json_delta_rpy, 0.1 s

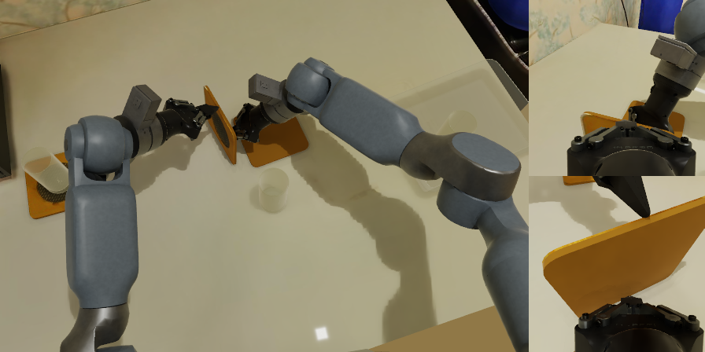R 633 76 9, 12 61 -78, 98 -18 1, 0. L 632 84 155, 46 -65 -60, -82 -57 -1, 0. Camera 128 82 976, 38 -8 -92, -20 -98 0

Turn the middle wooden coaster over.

{"right": {"position": {"x": 1.4, "y": -3.5, "z": 13.1}, "rotation": {"roll": -0.1, "pitch": 0.1, "yaw": 0.0}}, "left": {"position": {"x": 0.9, "y": -2.2, "z": 0.2}}}
